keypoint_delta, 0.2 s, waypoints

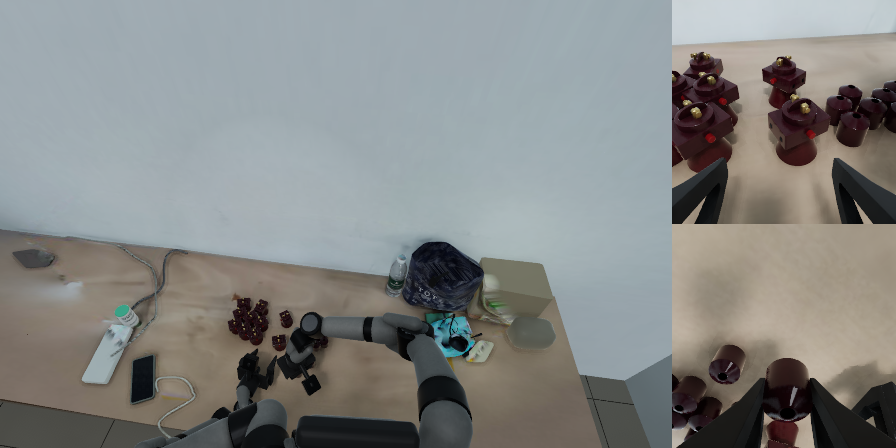R -105 1156 412, 0 100 -1, -83 -1 -56, 28. L -220 1183 471, 31 24 92, 95 -1 -32, 66. Camera 1240, 1 74 67, 100 -1 0

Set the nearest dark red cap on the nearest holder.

R521475509477500490524501519 L523500502486495514473496501
